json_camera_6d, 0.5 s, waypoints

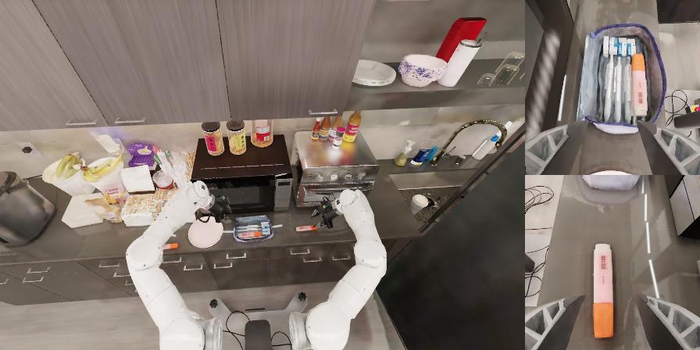R 274 251 1199, -57 53 62, -9 -79 60, 45. L -160 215 1143, 53 53 66, 11 73 -67, 45. Camera 1129, -1 -67 -74
{"right": {"position": [0.274, 0.251, 1.199], "rotation": [-0.815, -0.289, -0.502, -0.089, -0.794, 0.601], "gripper": 0.045}, "left": {"position": [-0.160, 0.215, 1.143], "rotation": [0.838, -0.434, -0.331, 0.112, 0.731, -0.673], "gripper": 0.045}}

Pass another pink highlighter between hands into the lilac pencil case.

{"right": {"position": [0.270, 0.264, 1.211], "rotation": [-0.813, -0.295, -0.502, -0.092, -0.786, 0.612], "gripper": 0.046}, "left": {"position": [-0.162, 0.213, 1.142], "rotation": [0.839, -0.430, -0.333, 0.109, 0.734, -0.671], "gripper": 0.046}}
